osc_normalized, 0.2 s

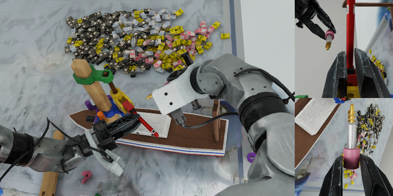R 372 -90 207, 40 62 -68, 58 41 71, 19. L 309 -9 165, 54 -84 0, 0 0 -100, 9. Camera 0 -198 717, 53 25 -81, 14 -97 -21

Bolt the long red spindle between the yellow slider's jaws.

[0.000, 0.000, 0.000, 0.000, 0.000, 0.000, 1.00, 0.001, 0.012, -0.001, -0.008, -0.004, -0.038, 1.00]
